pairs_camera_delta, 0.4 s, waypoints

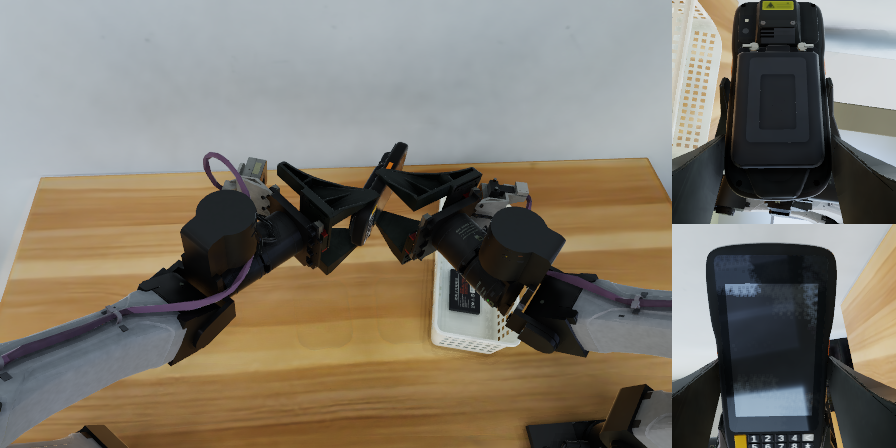R 64 -39 624, -55 -67 50, -9 64 76, 73. L 31 -12 598, 73 -48 48, 9 -63 -77, 72. Camera 725, 4 -53 -85

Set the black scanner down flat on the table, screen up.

R: grip=-41 | L: position x=+0 y=+1 z=+2 rotation rx=-0.2 ry=-0.1 rz=+0.1 grip=+15
